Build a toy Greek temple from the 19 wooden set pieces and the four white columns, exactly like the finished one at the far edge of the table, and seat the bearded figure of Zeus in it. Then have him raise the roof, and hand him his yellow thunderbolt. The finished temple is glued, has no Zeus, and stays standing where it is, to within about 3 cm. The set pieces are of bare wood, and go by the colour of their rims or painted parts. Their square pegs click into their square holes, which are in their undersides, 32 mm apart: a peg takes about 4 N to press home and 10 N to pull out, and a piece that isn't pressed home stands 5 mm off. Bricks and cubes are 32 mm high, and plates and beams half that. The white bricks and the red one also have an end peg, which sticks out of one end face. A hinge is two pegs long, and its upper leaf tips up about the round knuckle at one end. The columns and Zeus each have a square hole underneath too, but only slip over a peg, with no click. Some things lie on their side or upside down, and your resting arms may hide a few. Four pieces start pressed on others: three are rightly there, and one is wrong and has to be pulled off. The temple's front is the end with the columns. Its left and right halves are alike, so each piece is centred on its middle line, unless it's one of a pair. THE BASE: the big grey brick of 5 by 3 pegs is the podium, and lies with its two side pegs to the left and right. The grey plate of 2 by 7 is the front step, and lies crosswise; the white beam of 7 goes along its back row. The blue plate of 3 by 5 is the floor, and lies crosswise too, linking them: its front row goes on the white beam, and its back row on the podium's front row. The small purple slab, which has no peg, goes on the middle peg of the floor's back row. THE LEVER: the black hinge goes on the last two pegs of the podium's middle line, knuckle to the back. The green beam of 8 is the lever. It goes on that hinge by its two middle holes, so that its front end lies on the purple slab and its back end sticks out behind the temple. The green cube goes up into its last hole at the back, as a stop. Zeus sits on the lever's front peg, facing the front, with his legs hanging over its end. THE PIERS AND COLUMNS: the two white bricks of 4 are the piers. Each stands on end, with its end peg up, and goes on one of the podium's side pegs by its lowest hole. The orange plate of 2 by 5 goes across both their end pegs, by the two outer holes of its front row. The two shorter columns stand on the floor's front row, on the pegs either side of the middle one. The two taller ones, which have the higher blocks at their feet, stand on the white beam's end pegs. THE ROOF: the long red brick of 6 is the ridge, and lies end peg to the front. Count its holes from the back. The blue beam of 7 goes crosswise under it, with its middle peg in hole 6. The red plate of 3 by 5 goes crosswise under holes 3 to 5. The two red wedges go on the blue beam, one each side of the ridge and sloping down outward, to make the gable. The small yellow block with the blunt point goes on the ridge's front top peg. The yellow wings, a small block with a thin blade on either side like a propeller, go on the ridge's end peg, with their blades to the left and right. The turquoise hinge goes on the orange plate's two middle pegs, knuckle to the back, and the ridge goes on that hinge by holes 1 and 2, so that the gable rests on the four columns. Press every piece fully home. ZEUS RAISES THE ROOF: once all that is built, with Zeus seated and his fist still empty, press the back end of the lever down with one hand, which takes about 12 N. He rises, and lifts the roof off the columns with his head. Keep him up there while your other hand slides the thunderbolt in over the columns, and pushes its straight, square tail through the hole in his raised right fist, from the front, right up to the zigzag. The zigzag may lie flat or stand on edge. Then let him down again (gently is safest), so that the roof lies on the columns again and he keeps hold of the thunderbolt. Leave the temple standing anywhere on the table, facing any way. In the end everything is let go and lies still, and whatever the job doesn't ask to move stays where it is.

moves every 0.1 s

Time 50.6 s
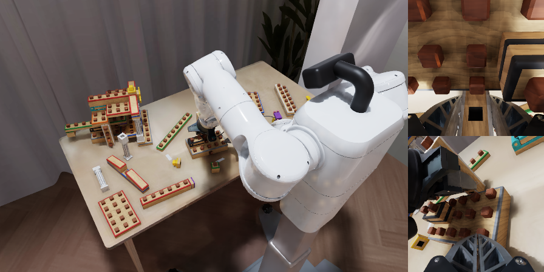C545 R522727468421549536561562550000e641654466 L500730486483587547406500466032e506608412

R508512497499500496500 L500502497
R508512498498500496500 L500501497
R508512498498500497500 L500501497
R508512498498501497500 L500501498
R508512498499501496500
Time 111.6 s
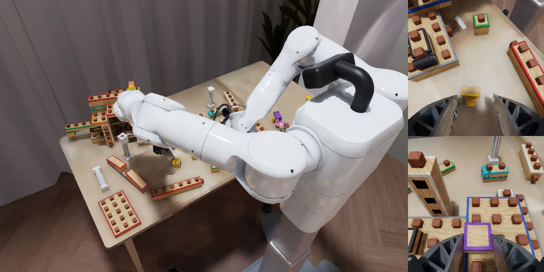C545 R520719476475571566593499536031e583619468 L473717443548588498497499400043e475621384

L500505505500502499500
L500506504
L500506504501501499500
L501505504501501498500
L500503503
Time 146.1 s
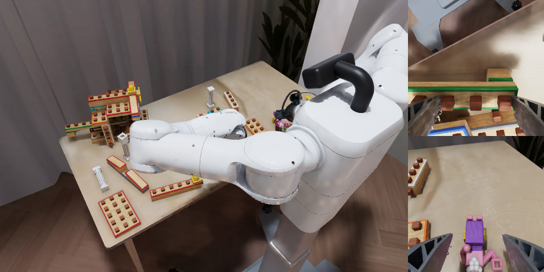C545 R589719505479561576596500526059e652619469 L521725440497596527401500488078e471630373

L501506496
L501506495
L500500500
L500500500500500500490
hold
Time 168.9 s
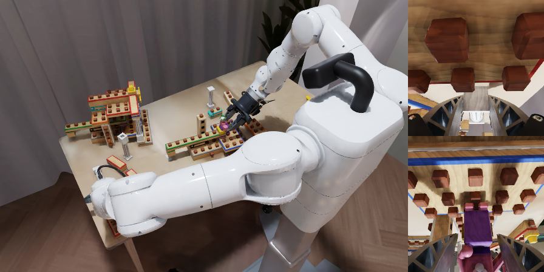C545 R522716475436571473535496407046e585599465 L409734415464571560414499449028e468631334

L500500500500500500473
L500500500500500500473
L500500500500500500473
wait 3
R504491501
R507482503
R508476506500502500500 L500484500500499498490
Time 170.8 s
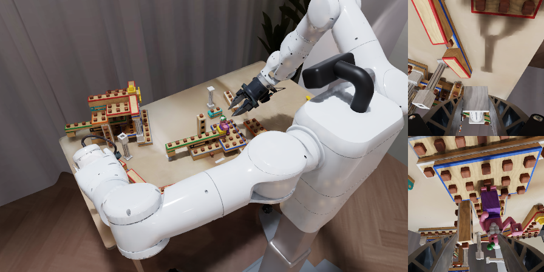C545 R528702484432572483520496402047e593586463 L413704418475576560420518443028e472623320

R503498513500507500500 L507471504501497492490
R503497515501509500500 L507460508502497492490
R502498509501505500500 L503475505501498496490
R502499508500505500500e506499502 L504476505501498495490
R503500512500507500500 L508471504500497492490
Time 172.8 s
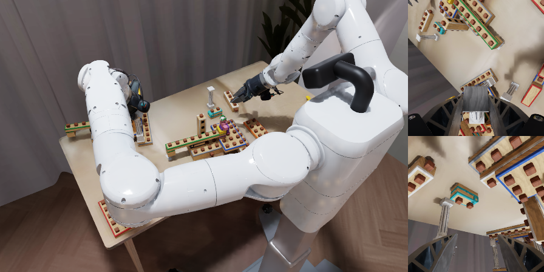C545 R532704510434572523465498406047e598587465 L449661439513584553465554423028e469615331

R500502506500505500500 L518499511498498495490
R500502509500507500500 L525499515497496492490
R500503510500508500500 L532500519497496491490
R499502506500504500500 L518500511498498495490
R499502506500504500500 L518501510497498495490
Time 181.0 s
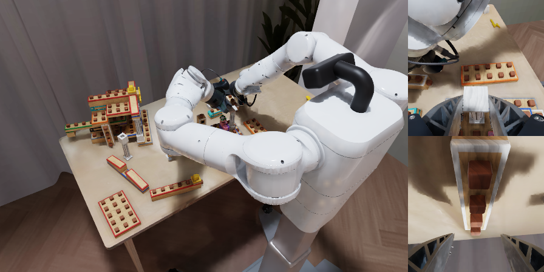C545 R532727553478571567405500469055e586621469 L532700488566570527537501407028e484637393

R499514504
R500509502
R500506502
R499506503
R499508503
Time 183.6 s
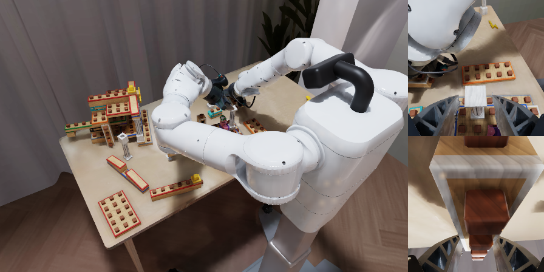C545 R532729554478571567405500469031e585625469 L530695487565571526535502406039e482634392

R502474503500503503490 L497493498502502501500
R504481500499505504490 L497495497502502501500
R503484500499504504490 L497496497501502501500
R502486500499503504490 L498497498
R503489500499503504490 L498498499501502501500
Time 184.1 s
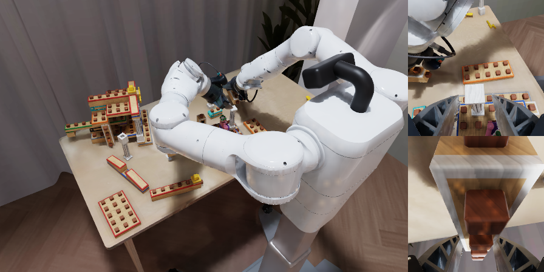C545 R534721554479571567403495475031e588617470 L528693486565572526533504406039e481633391

R501490500499503503490 L498499499
R501490501499502503490 L498499499
R501490501500502503490 L498499498501501500500
R502490501500503503490 L498499498
R500493500
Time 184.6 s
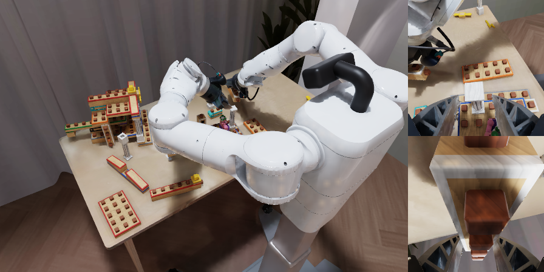C545 R535718554479571567403491479031e590613471 L527692485565572526531506405039e481633391

R499495501
R500498501
R500498501
hold
hold
hold
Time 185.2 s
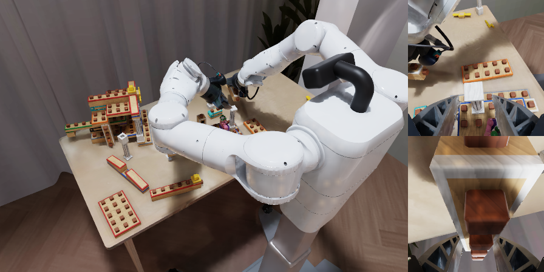C545 R535717554478571567403490479031e591612471 L527692485565572525531506405039e481633391

hold
R509488498498505504490 L496497497502503502500
R518476497496510509490 L493495494504505503500
R515476498497508508490 L493495495503503503500
R515479496497508508490 L493498493502504503500
R520478493496511511490 L492499491503506503500
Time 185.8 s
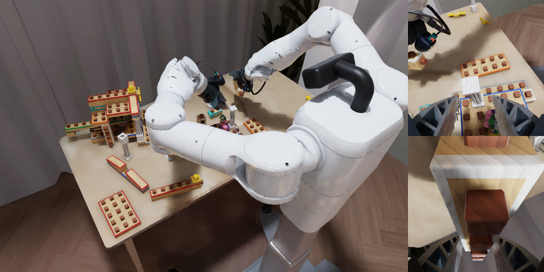C545 R543707553479571567403476496031e600603472 L524690482563573525523513403039e479631388

R516482496498508508490 L493500494502503502500
R513482492497507508490 L493501493503503502500
R518480486496511511490 L491501491504506504500
R513484491498508508490 L493501494502504503500
R507487483497507508490e525493499 L494501494502504502500
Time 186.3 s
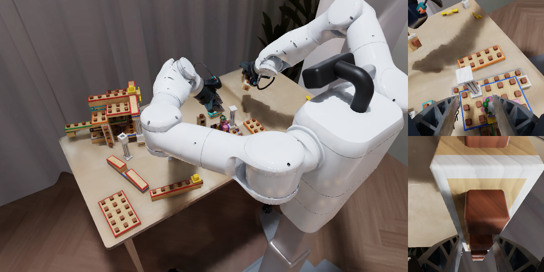C545 R552698548479571567409461513031e614596472 L520690479562575524514519403039e476629385

R510485475496511511490 L491502490504505503500
R508486468495513513490 L488501489504506504500
R502489465495512513490 L490500490504506504500
R498493464495512513490 L490501490504506504500
R496495464495512513490 L489502490504506504500
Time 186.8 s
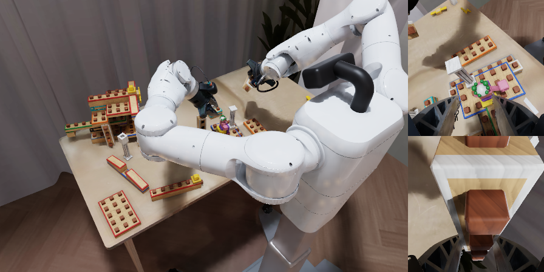C545 R555693533479572567426444537031e627595472 L515691474559578523502527404039e474628380

R494498463495512514490 L489501491504506503500
R494500463495512513490 L490500490504506503500
R492502463494512513490 L490501490504506504500
R491502464495512513490 L490501490505506504500
R492502464495512513490 L490502491505506504500
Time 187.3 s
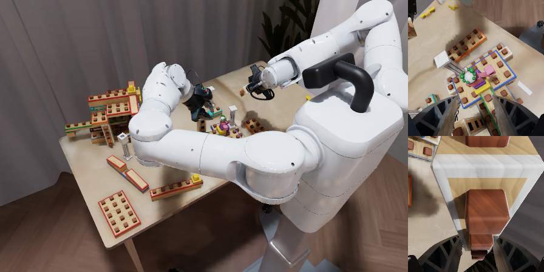C545 R553692516478572565454433559031e633602474 L509691469556580523489535407039e471627375

R492500466496511512490 L490503491504506504500
R494499467496512512490 L491502491504506504500
R493500466496512512490 L490502491504506503500e497505490
R492501465496511513490 L491504492504507503500e497506491
R492503465495511513490e486506503 L491505492505506503500
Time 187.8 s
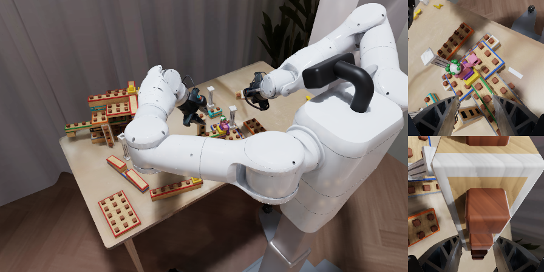C545 R550692499477572565486431571031e628605475 L503692464553582523475541412039e470628371

R492503465494512513490e477496501 L491505492505506504500
R491500468496512512490 L491506492504506504500
R491502468496512512490 L494507493504506503500
R490506465495512513490 L493510492504506503500
R488508466495512513490e465502499 L494512492504506503500
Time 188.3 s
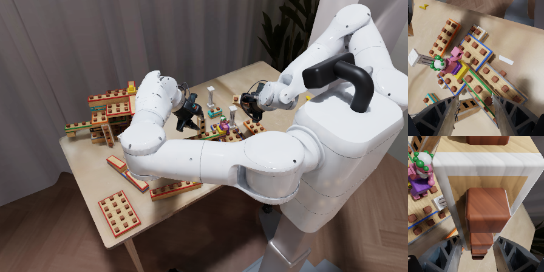C545 R546693482476572565520438576031e616607476 L499696460549584524462546420039e469629367

R487509466495512512490e460500496 L494512493504506503500
R487509470496512511490 L495513494504506503500
R485513470496513512490 L496514495504506504500
R483516471495513513490e461513492 L498515495504506504500
R482518471494513512490e460508489 L499515496504506503500
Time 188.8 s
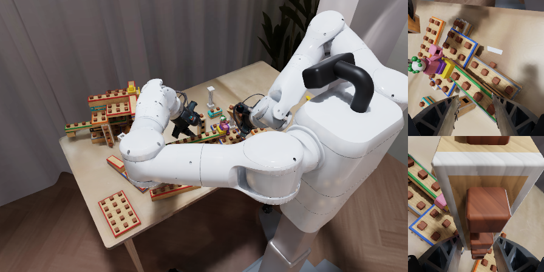C545 R538699467475572565552453572031e598611473 L496703458546585525449548429039e468631364

R481518476496513512490 L498516497504506503500
R480521477496513512490 L498516497504506503500
R488514486497507507490e474499487 L499509498502503501500
R488515489498507506490e477501487 L500509499502503501500
R482518488498511510490 L499512500504505503500
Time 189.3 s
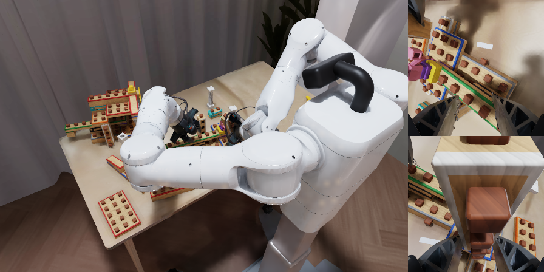C545 R530706459474571565570467563031e583613467 L495708457544586526442550436039e468634363

R487516488497507507490 L499510499503504502500
R487517488497507507490e481507487 L500509499503503501500
R481521486496511510490e475509481 L499512499503504502500
R485517490498508507490 L500511498502503501500
R487518491498508507490 L500510500502503501500
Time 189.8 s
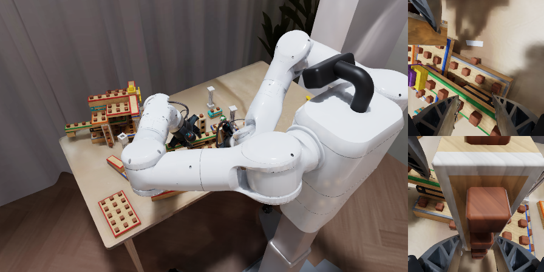C545 R521715452474571566584484551031e573620460 L494715456542586528434550444039e469637362

R485521489497509508490e482513484 L500512501502503502500
R486522488497508507490e482510482 L501513500502502501500
R488518497499506506490 L501510500502502500500
R494517501499504504490 L500508500501502501500
R496515502499503503490 L500505501
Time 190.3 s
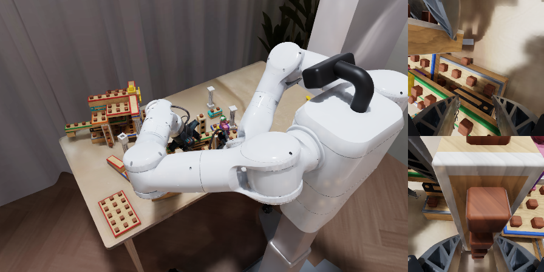C545 R516724450474571566591495541031e567626455 L494720456541587528430549448039e470639362

R497512501499503502490e495504494 L502504501501501500500e499495503
R497510501e494502494 L501504501e499494503
R496507502500501502490 L499505500
R498508502500502502490 L500504500501500500500
R499509501500502502490 L500504500501501500500
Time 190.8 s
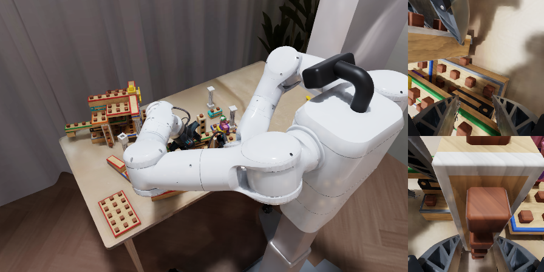C545 R514729450474571566593499538031e566628454 L494721456541587529429550450039e469638363

R498508501499502502490 L500504500
R499506499 L500502501
R500503500 Le499494502
Le499493502
hold
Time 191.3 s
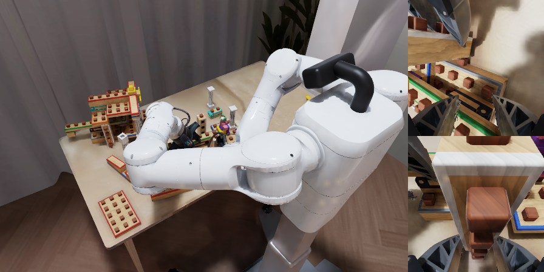C545 R514730451474571566593500537031e566630453 L494722456541587529429550450039e469637363

hold
hold
hold
hold
hold
hold
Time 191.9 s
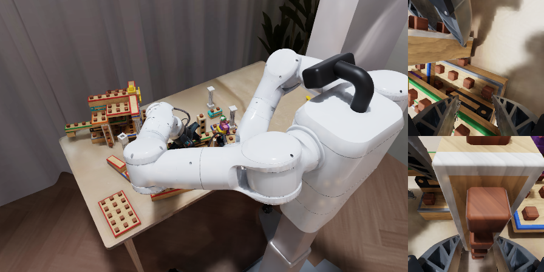C545 R514730450474571566593500537031e566630453 L494722456541586529429550450039e469637364

hold
R499503500 L500502499500500501461
R498506500 L500504499500500501460
R498507500501499500490 L501505498500501501475
R499508500 L500506497
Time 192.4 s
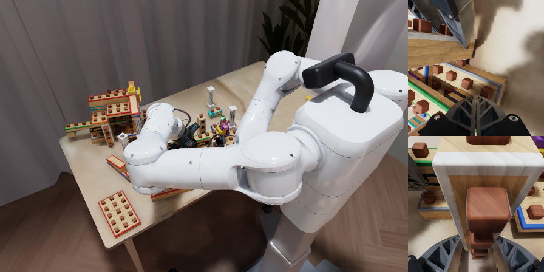C545 R513732451473570566593501537031e566632453 L494723456541587529429550451000e469637364

R500507500 L500505498
R500503500 L500503498e500495503
L500502499e499494503
L500504499
L501507499
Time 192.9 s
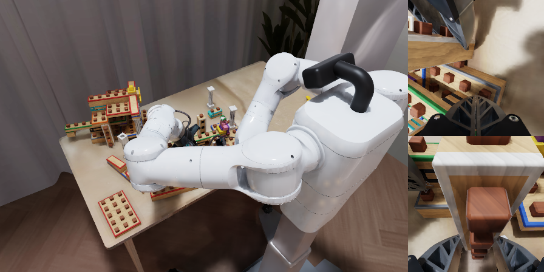C545 R513734451473570566593500537031e566633452 L494725456541587529429550451000e469636364

L499507499
L499508499
L500508499
L500507499
L500507499e500496505
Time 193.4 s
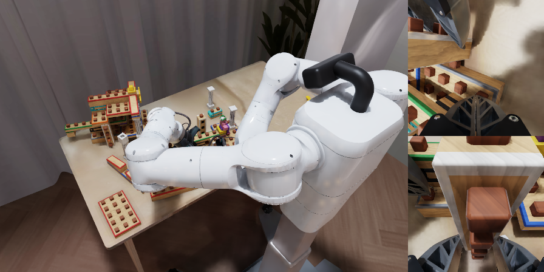C545 R513734451473570566593500537031e566633452 L494727456541586530429551451000e470637365

L500509498e501496506
L500500500500500500500
L500500500
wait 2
L499503497
L499506495499501501500
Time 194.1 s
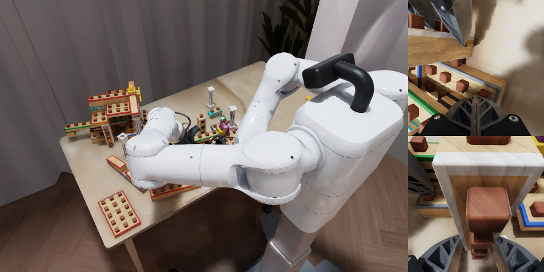C545 R513734451473570566593500537031e566633452 L494727457541586530429551451000e470636366

L499508494
L498509493498500501500
L498509493
L498509493
L498509493
L498508493
L498508493
L499509493
L499509493
L498508493
R500501500 L498508493
R500501501500501501490 L499509493
R499501503 L499509493
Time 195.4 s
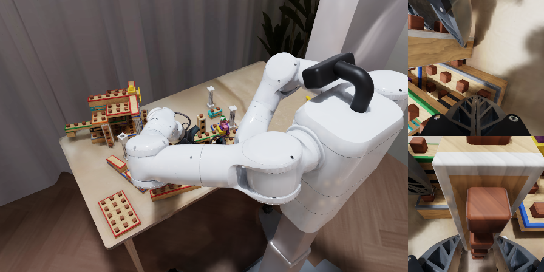C545 R513734451473570566593501537031e566633452 L494727457541586531429552451000e470636366

R498502505 L498508493
R498501506 L498508493
R499501503 L498509493
L499509493
L498508493
